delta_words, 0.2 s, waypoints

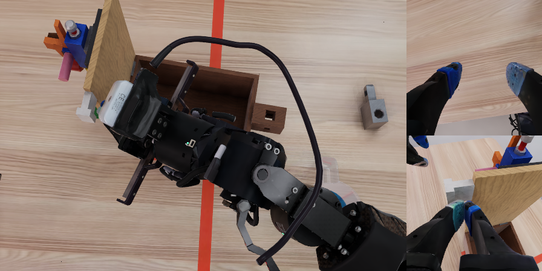R -115 536 165, -80 42 44, 44 -10 89, 0. L -313 616 152, 4 87 49, 94 13 -31, 48. Camera 819, 0 97 24, 100 0 0

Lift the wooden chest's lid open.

R left 3 up 3 near 3 ccw 1 tipleft 1 L right 0 open 1
